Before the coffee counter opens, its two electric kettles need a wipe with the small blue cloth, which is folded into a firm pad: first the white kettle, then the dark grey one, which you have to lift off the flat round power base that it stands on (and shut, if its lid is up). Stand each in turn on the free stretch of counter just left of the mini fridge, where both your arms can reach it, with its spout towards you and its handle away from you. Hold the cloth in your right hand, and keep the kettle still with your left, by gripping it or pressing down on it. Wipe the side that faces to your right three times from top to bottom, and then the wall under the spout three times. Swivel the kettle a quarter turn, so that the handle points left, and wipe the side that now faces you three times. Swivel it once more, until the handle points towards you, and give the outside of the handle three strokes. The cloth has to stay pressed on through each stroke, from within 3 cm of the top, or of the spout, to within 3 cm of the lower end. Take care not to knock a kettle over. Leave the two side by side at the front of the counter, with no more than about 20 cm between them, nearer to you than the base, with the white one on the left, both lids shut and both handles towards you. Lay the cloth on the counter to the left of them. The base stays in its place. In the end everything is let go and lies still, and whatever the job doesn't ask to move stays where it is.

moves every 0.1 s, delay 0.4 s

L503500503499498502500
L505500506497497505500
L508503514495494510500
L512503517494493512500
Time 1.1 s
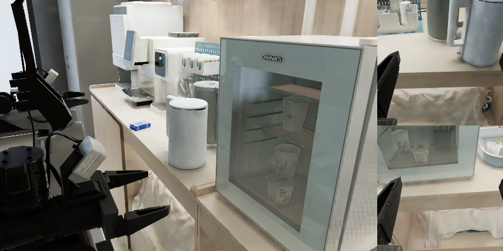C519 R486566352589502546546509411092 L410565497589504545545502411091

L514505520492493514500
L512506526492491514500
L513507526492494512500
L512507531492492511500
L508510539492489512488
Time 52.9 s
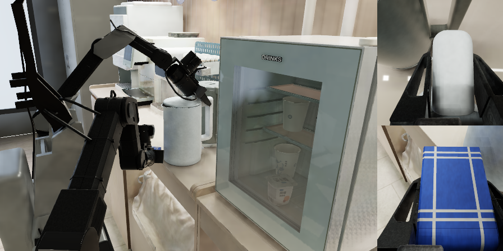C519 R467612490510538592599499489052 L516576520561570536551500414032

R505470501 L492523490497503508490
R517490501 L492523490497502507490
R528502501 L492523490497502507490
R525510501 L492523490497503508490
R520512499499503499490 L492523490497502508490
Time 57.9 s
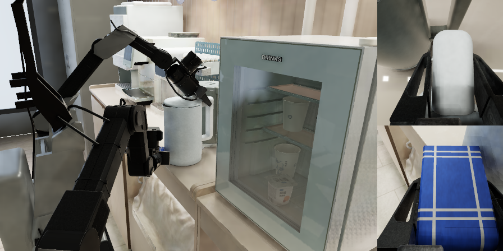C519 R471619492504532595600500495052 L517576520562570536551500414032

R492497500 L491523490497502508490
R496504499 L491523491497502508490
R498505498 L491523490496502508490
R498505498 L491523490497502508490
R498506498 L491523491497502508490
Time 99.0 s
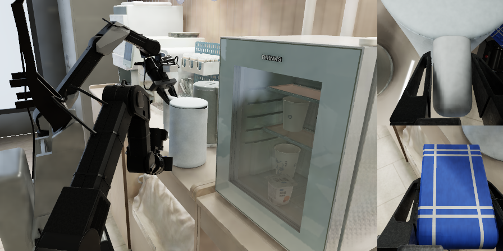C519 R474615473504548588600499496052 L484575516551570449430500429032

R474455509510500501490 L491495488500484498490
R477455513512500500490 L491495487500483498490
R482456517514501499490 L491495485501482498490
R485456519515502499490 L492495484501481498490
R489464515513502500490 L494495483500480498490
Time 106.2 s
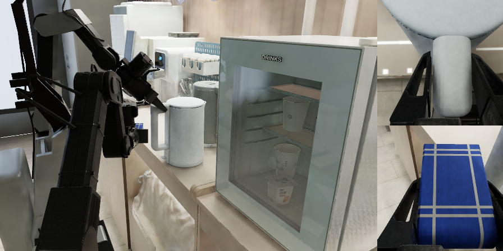C519 R454588481499523597600500501052 L477575495564570532544500410032

R526512504 L490517496499502508490
R513519501 L490517496499502508490
R508531499497502499490 L490517496499502507490
R508539499496502500490 L490517496499502507490
R509547498494503500490 L490517496499502508490
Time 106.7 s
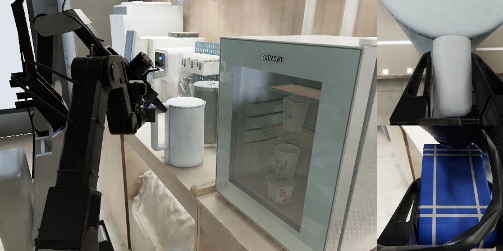C519 R460574483498519598600500502052 L477575495564570532544500410032

R510548498495503500490 L490517496499501508490
R510546498496503500490 L490517496499501508490
R511547497495503499490 L490517496499502508490
R511547497495503499490 L490517496499502508490
R511546497495503500490 L490517496499502508490
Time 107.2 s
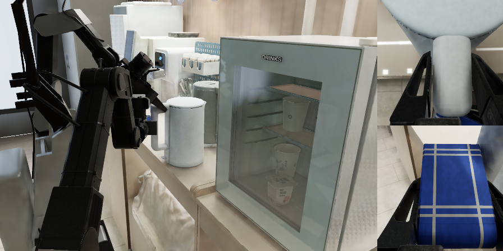C519 R460587483496521598600500504052 L477575495564570532544500410032

R512536497496503500490 L490517496499502508490
R512524497497503500490 L489517496499502507490
R497505495498503499490 L489517496499501507490
R482492493499503499490 L490517496499501508490
R484492495 L490517496499502508490
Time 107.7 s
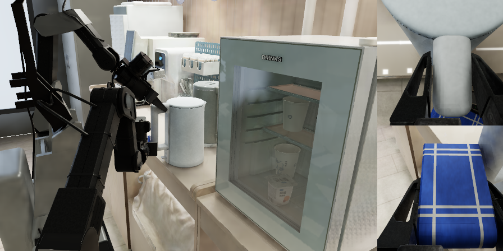C519 R460605483496526597600500504052 L478575495564570532544500410032

R490495498 L490517496499502508490
L490517496499502508490
R503502499 L490517496499501508490
R503502500 L490517496499501508490
R503502500 L490517496499502508490
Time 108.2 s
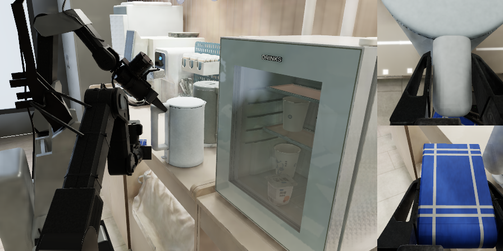C519 R455606481499527596600499502052 L477575495564570532544500410032

R503502499 L490517496499502507490
R503502499 L490517496499502507490
R502502499 L490517496499502508490
R503501500 L490517496499502508490
R502501500 L490517496499502508490
R502501499 L490517496499502507490
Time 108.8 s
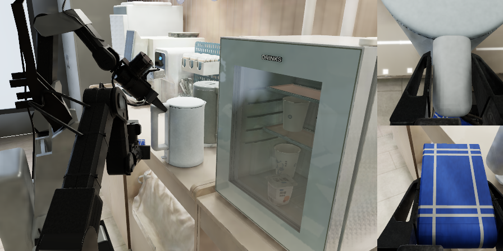C519 R455606481498527596600499502052 L477575495564570532544500410032

R502502499 L490517496499502508490
R503502500 L490517496499502508490
R503502500 L490517496499502508490
R502501499 L490517496499502508490
R502502499 L490517496499502508490
R502502499 L490517496499502508490
R502502500 L490517496499502508490
R502501500 L490517496499502508490
R502501499 L490517496499502508490
R502502499 L490517496499502508490
R502502500 L490517496499502508490
R502502500 L490517496499502508490
R502502499 L490517496499502508490
R503496492498501500490 L497507497499501503490
R504490486496501500490 L504496498499501498490
R508478476494502501490 L499495508501499498490
R513471467493503501490 L494494518502498498490
R522466458492504501490 L487494528502497498490
R528464453492504501490 L482495538502495499490
R533463449494505501490 L480495545502493499490
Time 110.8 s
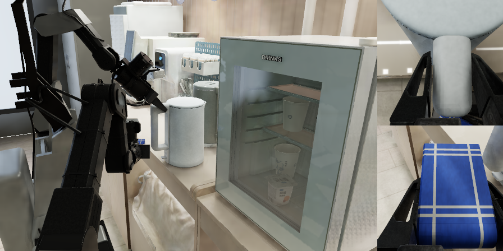C519 R455603478499529596600499501052 L477575495564570532544500410032

R534464447496506500490 L480494545502493498490
R532467443497506500490 L480494544502494497490
R530469440498507500490 L480493543503494497490
R527470438499508500490 L481493543503494498490
R525471437500507500490 L481492544503494498490
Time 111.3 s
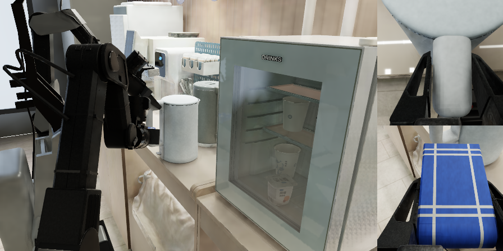C519 R467585458506537593600501494052 L471575506564570530543500410032

R519479450500506499490 L482492545503493498490
R514486462500506499490 L481492546503493498490
R506497480 L481491546503494497490
R502502491 L481491546503493497490
R500505497 L481491547504493498490
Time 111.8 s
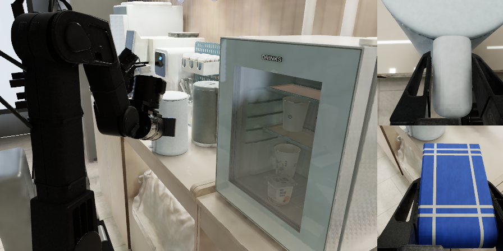C519 R482568431517536592598500482052 L462575521564570532544500410032

R500505498 L482490546504494498490
R500505498 L483490547504494498490
R500505498 L482489548505494498490
R500504498 L482489548505494497490
R500504498 L481490547505494498490
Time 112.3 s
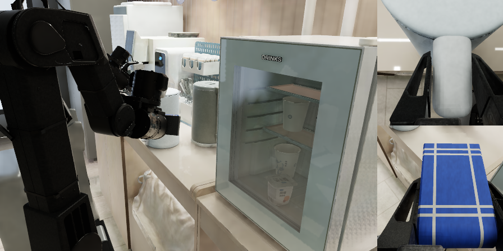C519 R484565424520535591598499479052 L453575537563570533547500412032

R500504498 L481489547505494498490
R500505498 L480489548505494499490
R500505498 L484489541505495499490
R500503499 L488489533505495498490
R500503499 L494494516503497499490
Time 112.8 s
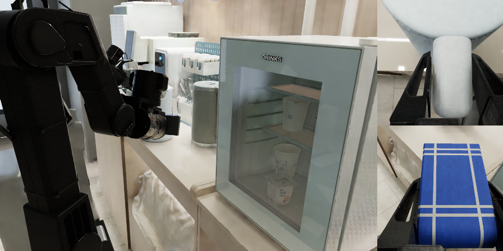C519 R484565424520535591598499479052 L445575554562570535549500413032

R500503499 L497500504500499499490
R500503499 L498499503500499499523
R500503499 L498497504501499499523
R500503499 L498497504501498500519
R500502499 L499497505
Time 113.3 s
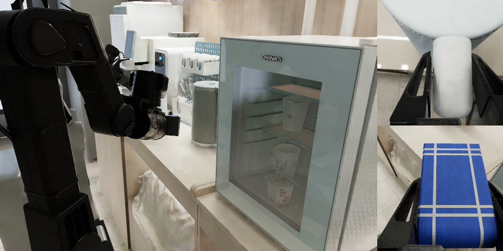C519 R484565424520536591598499479052 L440575564561570537552500414032

R500502499 L499496505
R500502499 L499496505
L499496505
L499495506
L499495506503499499500
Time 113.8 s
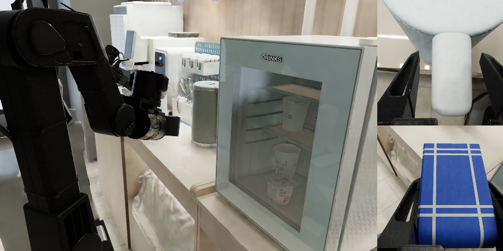C519 R484565424520536591598499479052 L439575563561571536551498414054

L499496505
L499495506
L499495505
L499495505
L500495506
L500495505
L499495505
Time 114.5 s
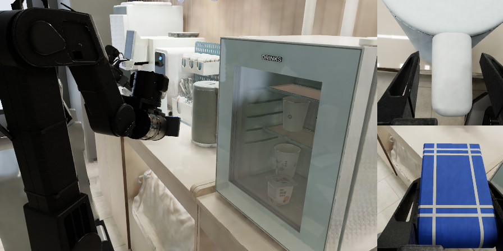C519 R484566423520537591598499479052 L439575563561570536552498414054

L499495505
L499495506
L499495506
L499495505
L499495505
L499495506
L499495506
L499495505
L499495505
L499495506
L499495506
L499495505
L499495505
L499495506
L500495506
L500495505
L498490505503499498500
L497484504504499497500
L495475503505498495500
L493467502506498493500
L504468498507498494500
L516471493507497496500
L534478484507499497500
L544482479506500496500
L550489474505501496481
